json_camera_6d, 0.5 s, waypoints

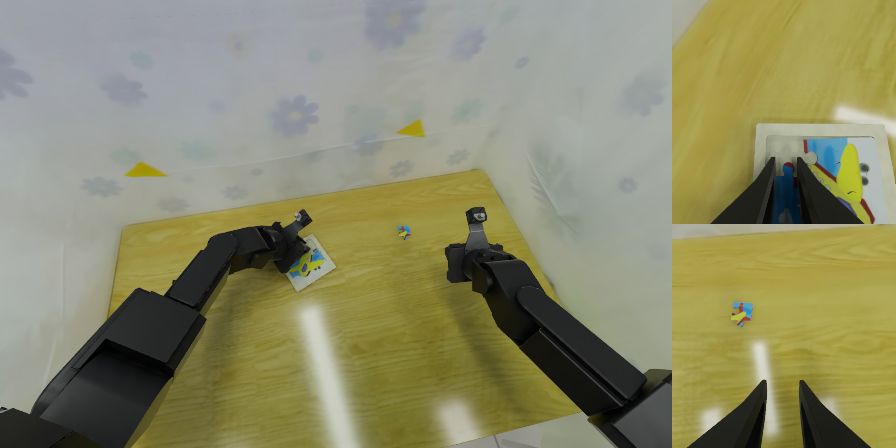R 253 59 639, -7 -17 98, 99 -9 5, 24. L -78 57 731, 52 7 85, 57 71 -41, 17. Base. Camera 678, 1 -50 -87
{"right": {"position": [0.253, 0.059, 0.639], "rotation": [-0.079, -0.982, -0.171, 0.995, -0.089, 0.054], "gripper": 0.024}, "left": {"position": [-0.078, 0.057, 0.731], "rotation": [0.634, -0.696, -0.338, 0.568, 0.715, -0.407], "gripper": 0.017}, "base": [0.000, 0.000, 0.000]}

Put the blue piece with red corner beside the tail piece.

{"right": {"position": [0.253, 0.059, 0.639], "rotation": [-0.079, -0.982, -0.171, 0.995, -0.089, 0.054], "gripper": 0.024}, "left": {"position": [-0.080, 0.059, 0.733], "rotation": [0.632, -0.700, -0.332, 0.570, 0.710, -0.412], "gripper": 0.004}, "base": [0.000, 0.000, 0.001]}
